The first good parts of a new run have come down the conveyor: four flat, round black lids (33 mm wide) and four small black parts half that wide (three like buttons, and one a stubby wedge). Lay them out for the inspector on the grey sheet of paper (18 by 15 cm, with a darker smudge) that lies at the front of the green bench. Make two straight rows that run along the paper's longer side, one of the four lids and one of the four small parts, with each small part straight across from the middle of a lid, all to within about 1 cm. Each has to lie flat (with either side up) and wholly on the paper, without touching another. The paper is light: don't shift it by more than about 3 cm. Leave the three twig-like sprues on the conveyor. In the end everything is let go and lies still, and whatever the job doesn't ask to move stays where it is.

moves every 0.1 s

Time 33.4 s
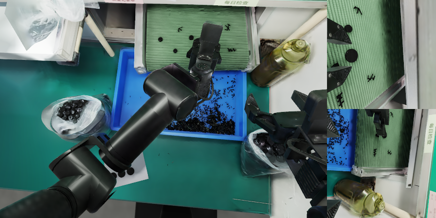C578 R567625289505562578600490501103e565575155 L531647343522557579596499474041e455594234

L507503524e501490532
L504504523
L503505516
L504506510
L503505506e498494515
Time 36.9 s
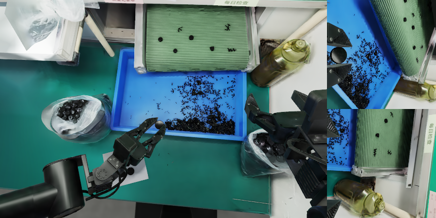C578 R567625289505562578600490501103e565575155 L485656267556555561574500432031e386567208

L464531433498512501490
L465534435499512501490
L466536435499512501490e504499479
L470539444499510501490e512510477
L473542450499507501490
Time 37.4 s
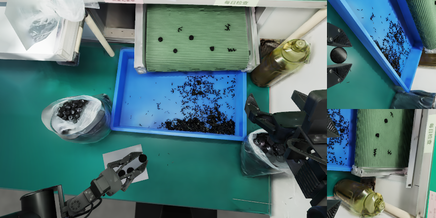C578 R567625289505562578600490501103e565575155 L468673237567556548558500419031e387566200

L482542464500506500490
L488542474500504500490
L495536489
L500531494500501500490
L503521500
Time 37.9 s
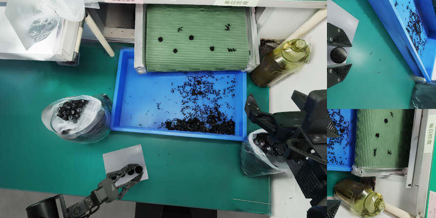C578 R567625289505562578600490501103e565575155 L462691226569557544554500416031e401579197

L504514503
L505506503501500499514
L505502502501500499512
L504499501500501499510
L504499501
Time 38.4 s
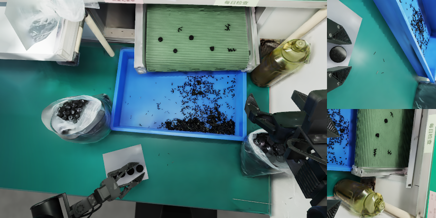C578 R567625289505562578600490501103e565575155 L463694227569557544554500416041e407583197

L502498502
L502498502
L502499501
hold
hold
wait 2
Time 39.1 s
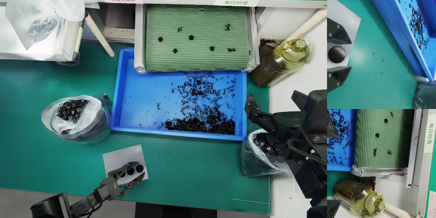C578 R567625289505562578600490501103e565575155 L463694227570557544553500415042e405582197

L501490501500499500486
L501481501500499500486
L500463508500496500489
L501450517500492500500
L507445533500488499500
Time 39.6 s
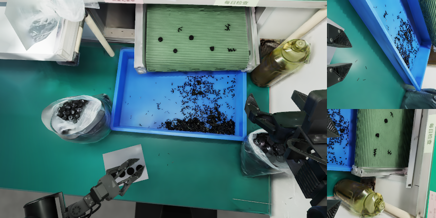C578 R567625289505562578600490501103e565575155 L465679235565557551561501421029e392571197

L510450543499485500500
L513456554499482500500e484479500
L515460558500481499500e494490497
L515466561500480499500
L517470563500481499500
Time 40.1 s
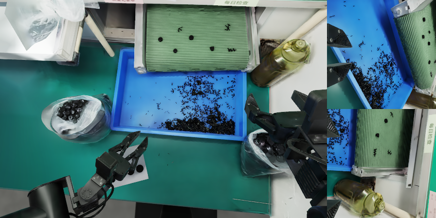C578 R567625289505562578600490501103e565575155 L471660263544559568584500446029e387565198

L519471568501480499500
L519472571501480499500
L519474573501480498500e539540497
L519475575502479499500e551546500
L518480574502477498500
